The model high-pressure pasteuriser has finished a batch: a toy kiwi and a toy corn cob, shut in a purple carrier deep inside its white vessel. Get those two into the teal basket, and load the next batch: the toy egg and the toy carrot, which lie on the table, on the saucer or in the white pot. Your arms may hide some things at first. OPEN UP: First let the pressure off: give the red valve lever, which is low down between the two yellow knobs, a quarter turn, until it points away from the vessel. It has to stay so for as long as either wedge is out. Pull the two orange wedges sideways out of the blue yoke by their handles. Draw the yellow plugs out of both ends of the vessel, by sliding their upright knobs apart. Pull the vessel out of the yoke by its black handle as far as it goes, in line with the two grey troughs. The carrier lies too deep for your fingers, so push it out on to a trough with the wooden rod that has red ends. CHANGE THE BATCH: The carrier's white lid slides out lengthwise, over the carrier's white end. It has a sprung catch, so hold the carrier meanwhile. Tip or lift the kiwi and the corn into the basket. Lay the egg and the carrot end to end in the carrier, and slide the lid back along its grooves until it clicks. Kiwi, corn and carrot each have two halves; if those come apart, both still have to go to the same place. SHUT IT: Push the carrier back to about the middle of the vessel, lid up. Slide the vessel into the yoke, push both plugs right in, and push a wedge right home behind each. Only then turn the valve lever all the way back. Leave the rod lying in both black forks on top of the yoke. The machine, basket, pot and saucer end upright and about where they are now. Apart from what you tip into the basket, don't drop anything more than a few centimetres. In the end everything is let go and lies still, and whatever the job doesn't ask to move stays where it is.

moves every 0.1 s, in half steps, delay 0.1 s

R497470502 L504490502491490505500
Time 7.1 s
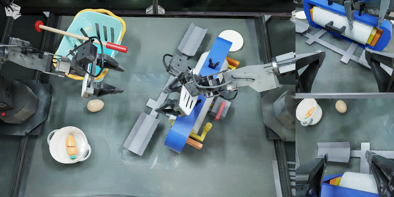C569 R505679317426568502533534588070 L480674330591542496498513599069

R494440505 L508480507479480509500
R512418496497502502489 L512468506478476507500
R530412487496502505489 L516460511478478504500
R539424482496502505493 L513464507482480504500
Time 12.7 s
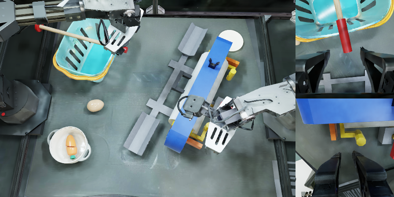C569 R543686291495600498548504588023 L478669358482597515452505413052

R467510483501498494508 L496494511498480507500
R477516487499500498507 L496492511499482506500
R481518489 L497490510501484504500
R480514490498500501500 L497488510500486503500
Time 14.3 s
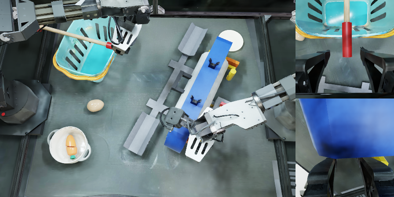C569 R536696288502600499547500588033 L477671359470595508469498405052

R496492498 L498494501
R499496498 L498494501
R497494500 L500496500
R500496500 L500496500
hold
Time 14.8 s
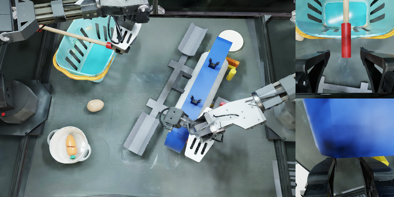C569 R535696288501600499547500588033 L477670359470595508470499405052

hold
hold
hold
hold
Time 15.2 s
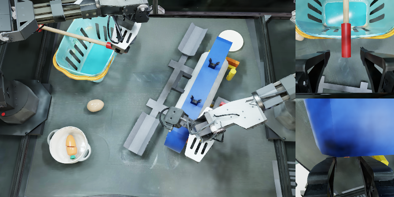C569 R535695288501600499547501588033 L477670359470595508470499405052

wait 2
R501506502
R501512502
R502518503
R507522502
R510526503
R511528504
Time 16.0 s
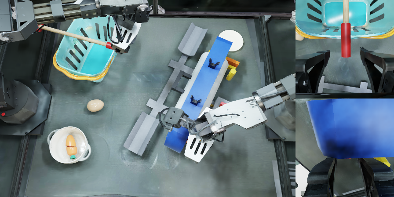C569 R534696288499600498547502588033 L477670359471595508470499405052

R510532503
R511534504
R511526504
R500500500500500500500
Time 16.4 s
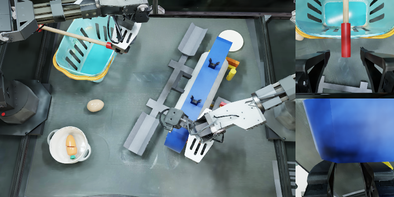C569 R535698288498600498547503588033 L477670359471595508470499405052

hold
hold
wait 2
R503502500500500500482 L498512501
R507504502500500500482 L498526501
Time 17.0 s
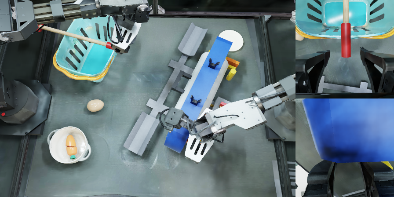C569 R535698288499600498547503588030 L477670359471595508469499405052

R506508501500500500489 L497534502498500501493
R507512502 L497536502498498501493
R507510502 L495540504498498501493
R507508502 L494542502
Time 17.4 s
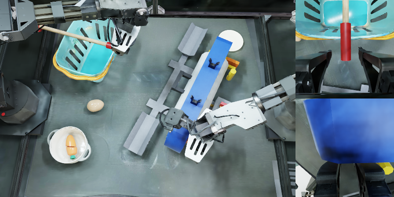C569 R534698287498600497547504588016 L476675360471595508470499405046

R508508504500500497484 L497532500
R508508504500500497484 L499520498
R506506501502500499489 L500514497
R507506502500500497489 L500512497
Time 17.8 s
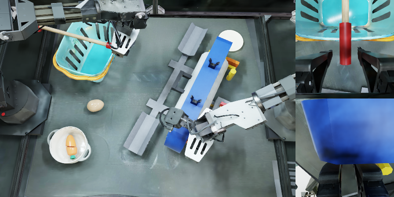C569 R535698288498600498547503588012 L476678360471595508470499405043

R506506501500500497489 L500512497500500503460
R506506501 L500512497500500503460
R507504502 L499508498500500503471
R506504501 L502506499498500501481
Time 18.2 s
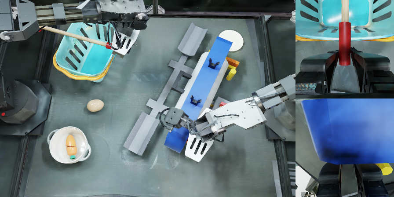C569 R535698288498600498547503588012 L476679360471595508470499405020

R504504499 L500506497498500501481
R506506501 L502504499498500501481
R522502493 L500504500
R538498483504500495490 L500504500
R555492473 L500504500
R564486468 L500506500
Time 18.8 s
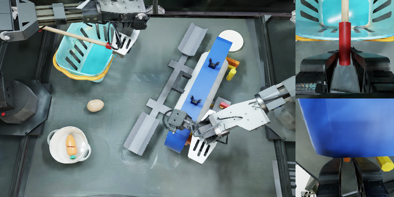C569 R538698286499600498548502588012 L476679360471595508470499405020

R565478467 L500506500
R563474467 L500504500
R540480479 L499486498
R516486488 L502468499
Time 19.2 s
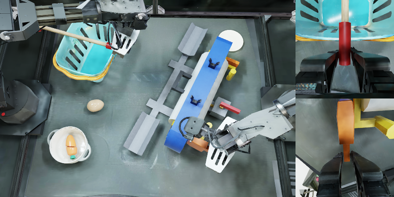C569 R550696281502600499548500588012 L475679360470595508470498405020

R501488494 L504452499
R496490495 L506444501
R487494470 L506440498
R478498452 L507440499
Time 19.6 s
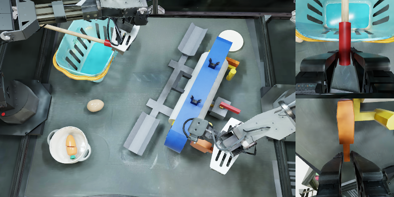C569 R552696280502600499548500588012 L475673360468595506472497404020

R476500450 L506450498502504496490
R481512462 L506462498504502495490
R482520476 L506474498504502495490
R485524481 L508476497502504493490
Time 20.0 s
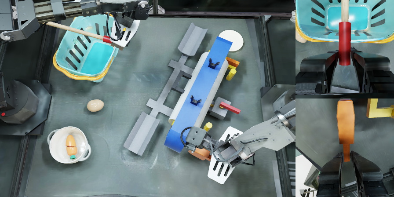C569 R550699274502600500548499588012 L475669360467594506472496404020

R487520483 L508478497502504493490
R489518486 L506476498502504493490
R492516486 L506482498
R491514489 L503490498
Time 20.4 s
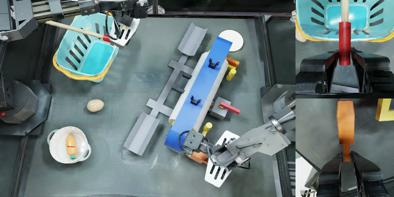C569 R548702273501600499548500588012 L475667360469595507471498404020

R494516489 L502496499
R494516489
R495512491
R498506494
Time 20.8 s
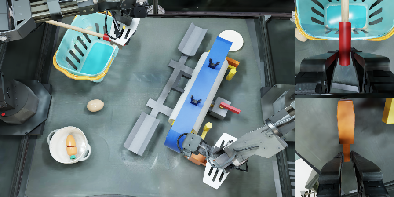C569 R548704272501600499548501588012 L476666359470595508470498405020

R499502496
R499502496
R499502496
R499502496
R499502496
R499502496
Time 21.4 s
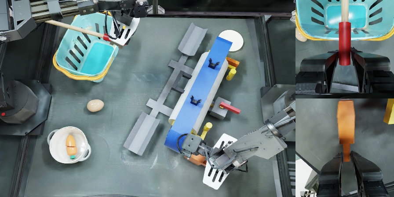C569 R548705272500600499548500588012 L476666359470595508470498405020

R499500496
hold
R498500497
hold
R499500498500500500514 L496502472500512500490
R499500498500500500513 L493502442500524500490
R500500500500500500511 L491504433501526502490
L491508423500530503490
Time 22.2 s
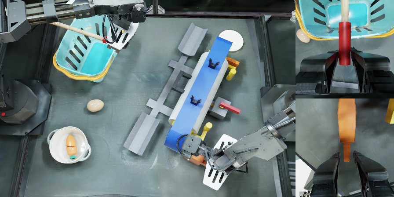C569 R548705271501600500547500588023 L475665354472595510463499407020

L487510424500532503490
L487508434500528503490
R501470502500500500506 L488510429500530503490
R502446503500500500506 L486510427502530503490
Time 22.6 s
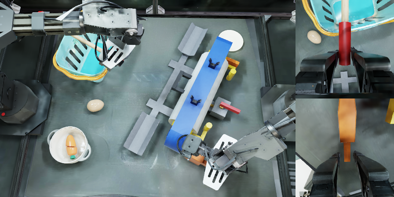C569 R548705272501600500547500588025 L474665341474595515446499416020

R500436503 L487512431501528504490
R499430518 L488510436501528504490
R501426534 L486512440501526504490
R498420547 L488512436501526502490
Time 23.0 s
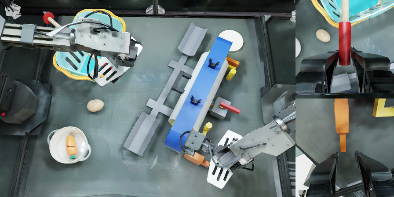C569 R549696273502600501547499588029 L473665330477595520433499426020

R494442538 L489512453501520502490
R505460549 L490512455501520504490
R515472562 L489512450501522504490
R526476579 L488512439501526504490
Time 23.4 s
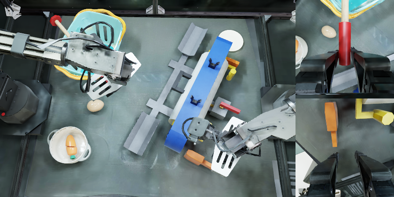C569 R550687280501600500546500589029 L472666320480595523423499436020

R519486564 L490510452502520503490
R523494563 L490512455502520503490
R530498568 L490512452502522503490
R533496581 L487512441502526503490
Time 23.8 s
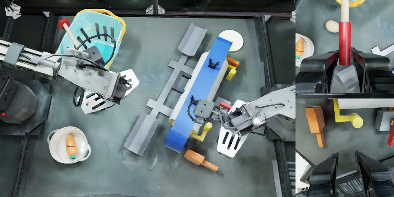C569 R555685292500600499546501589029 L470666310484595526415500448020

R525498564 L489512453501520504490
R526500563 L490512455501520504490
R531502569 L492512451502522503490
R535500581 L489514437502526503490
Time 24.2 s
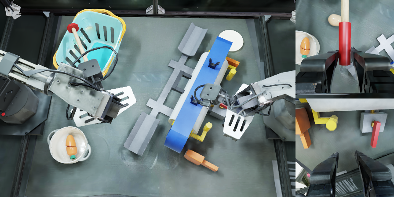C569 R559684304500600499546501589029 L469666301487595528408500460020

R526500563 L492514451502522503490
R528502562 L493516452502520503490
R532502567 L498516448502522503490
R535502581 L498516438502526503490
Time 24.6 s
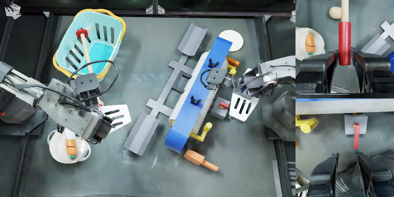C569 R563683313500600499546501589029 L467666293491595529404500471020

R528504562 L498516448502522503490
R528502559 L499514450502520503490
R530502565 L499516447502522503490
R536502579 L497516437504526505490
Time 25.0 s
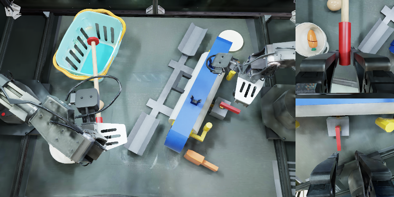C569 R568683325499600499546501589029 L466666284495595530401499485020

R531504559500506497500 L496514450502520503490
R528504559 L496516450504520502490
R528506565 L499516447504522502490
R530504581 L497516437504526502490
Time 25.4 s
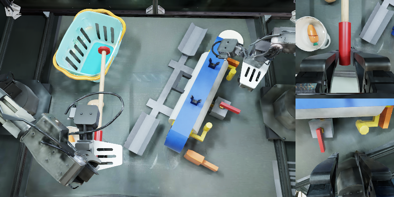C569 R572683336499600500546500589029 L465666274499595531400499498020

R525506562 L496516450502520503490
R509506564 L496514450504520502490
R497508571 L498514446504522502490
R492508587 L497514437504526502490
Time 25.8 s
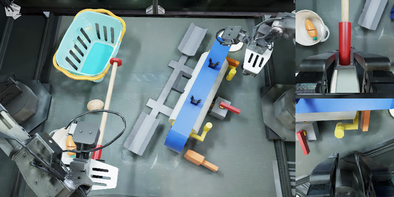C569 R576684347501600499546500589029 L464667265503595531401499512020

R495506565 L496516450504520502490
R488528550 L498516448504520502490
R481552538 L499518443504522502490
R482568539 L496520432504528502490
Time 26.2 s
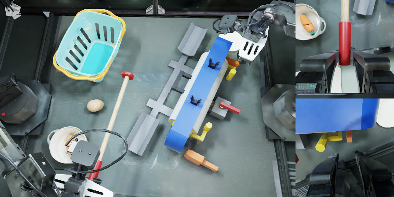C569 R574689359500600499547500588029 L463667254508595530404499527020

R490548526 L496540432503526500490
R501526512 L498560438503524500490
R504510502 L501570446503520500490
R506506501 L503580465503512500490
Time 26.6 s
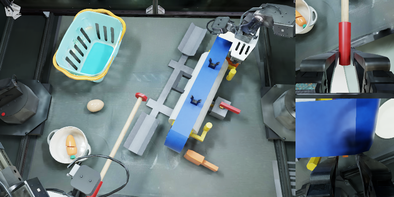C569 R572694362500600500548500588029 L462673244512595529409499540020

R506506501 L506588482
R507506499 L506592495
R504506499 L502574503
R503504500 L504564505
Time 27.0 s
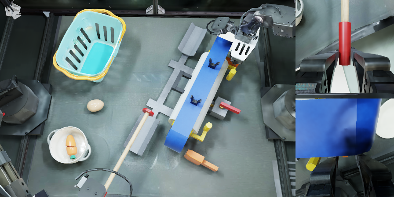C569 R573695362500600499548500588029 L463684240513595528411499545020

L502558506
L501560507
L501554507
L501548507
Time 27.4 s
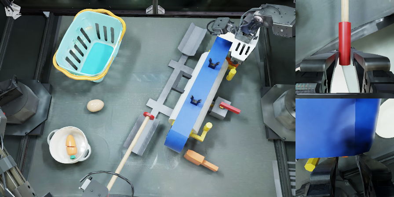C569 R573695362501600499548500588029 L463691239514595528411500545020

L499542508
L499538508
L497538510
L499538508
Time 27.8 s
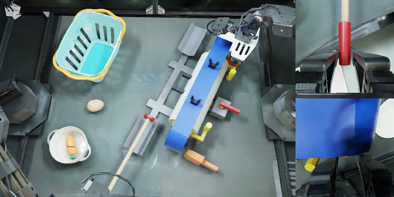C569 R573695362501600499548500588029 L463695239514595528411500545020

L497536510
L499530511
L497524510
L499520511
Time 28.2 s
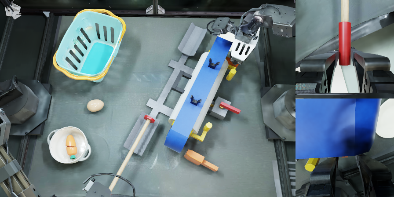C569 R573695362500600499548501588029 L463697239514595528411500545020

L499520511
L499518508
L499520511
L499514508
L501508507
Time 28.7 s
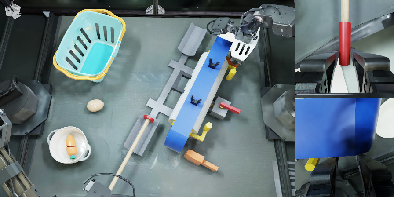C569 R573695362500600499548501588029 L463699239513595529411498545020

L501504504
hold
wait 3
R502506496502498499493
R503512490502498499493
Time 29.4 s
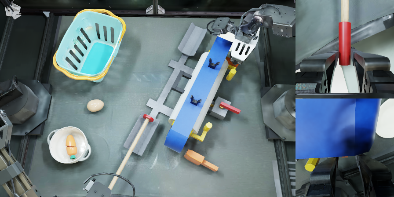C569 R573695362501600499548500588028 L463700240513595530410498544020

R499514493500500500489
R493512498500500500492
R494512499500500500495
R494512499
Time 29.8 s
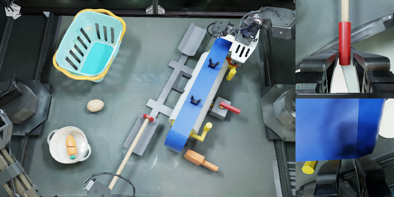C569 R574697361501600499547500588016 L463700240513595530410498544020

R496508498
R498504497
R496502498500500500484
R498500497500500500484
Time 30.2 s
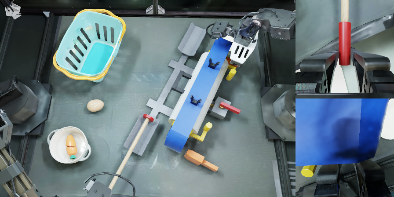C569 R573698361501600499547500588014 L463700240513595530410498544020

R500500500500500500489
R498500501501502502489
R500500500500502500489
hold
R517498492
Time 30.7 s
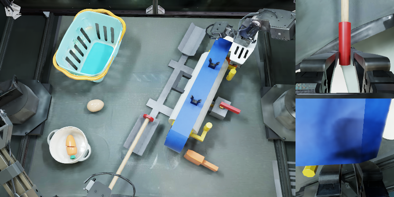C569 R573698361501600499547500588012 L463700240513595530410498544020

R533494484
R553488474
R561484471
R564482468
